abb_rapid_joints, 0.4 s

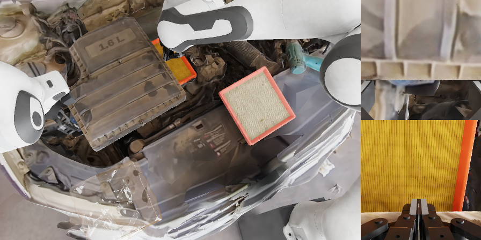R joints 6 31 23 -101 -2 137 50, 603 -54 145, 2 21 -98, -93 -36 -10, 1. L joints -16 -3 4 -152 -16 159 26, 451 281 134, 15 -14 -98, -92 -37 -9, 85. Camera 39 16 896, 39 -8 -92, -20 -98 0
T_ROB_R: MoveAbsJ [6.0,31.1,22.7,-101.3,-1.7,136.8,49.8], vmax, fine, tool0;
T_ROB_R: g_MoveTo 1.5;
T_ROB_L: MoveAbsJ [-16.1,-3.4,3.5,-152.3,-16.1,158.7,25.5], vmax, fine, tool0;
T_ROB_L: g_MoveTo 84.9;

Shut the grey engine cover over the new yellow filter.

T_ROB_R: MoveAbsJ [2.5,32.2,23.2,-99.1,0.4,135.1,44.7], vmax, fine, tool0;
T_ROB_R: g_MoveTo 0.1;
T_ROB_L: MoveAbsJ [-18.8,2.7,0.6,-144.6,-14.4,158.4,18.7], vmax, fine, tool0;
